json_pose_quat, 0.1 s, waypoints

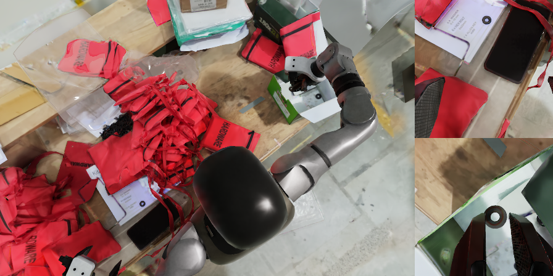R 219 -362 133, 18 28 -94, 75 -66 -5, 17. L 80 342 151, 39 -54 -75, -82 -58 -1, 82. Camera 24 53 876, 25 -13 -96, -52 -86 -2
{"right": {"position": [0.219, -0.362, 0.133], "rotation": [0.094, -0.899, -0.403, -0.144], "gripper": 0.017}, "left": {"position": [0.080, 0.342, 0.151], "rotation": [0.160, 0.830, -0.431, 0.316], "gripper": 0.082}}

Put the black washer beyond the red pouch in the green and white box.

{"right": {"position": [0.204, -0.401, 0.086], "rotation": [0.053, -0.947, -0.295, -0.114], "gripper": 0.000}, "left": {"position": [0.079, 0.342, 0.151], "rotation": [0.162, 0.830, -0.429, 0.317]}}
